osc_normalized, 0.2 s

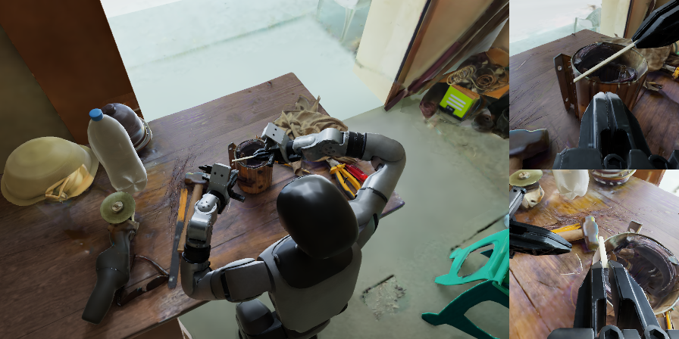R 327 -39 188, 56 63 -54, 74 -67 -3, 5. L 320 29 156, 62 -74 -26, -76 -64 1, 0. Camera -216 217 973, 52 -24 -82, -42 -91 0

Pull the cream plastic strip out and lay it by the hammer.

[-0.020, 0.030, -0.034, 0.033, -0.038, 0.005, 1.00, -0.024, 0.051, 0.006, 0.001, -0.005, 0.013, 1.00]
